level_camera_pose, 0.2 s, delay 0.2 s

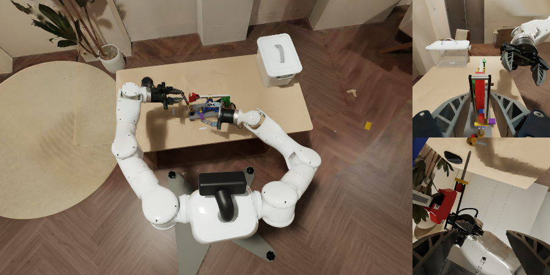R -17 1058 508, -97 15 20, -13 35 -93, 70. L -133 1031 591, 93 33 14, 15 0 -99, 24. Camera 1280, 0 94 33, 100 0 0
R496765377403515520487535407070 L467758398593533514515500401024

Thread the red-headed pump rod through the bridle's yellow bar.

R493762381411537527494549413084 L467758398593533514515499401000
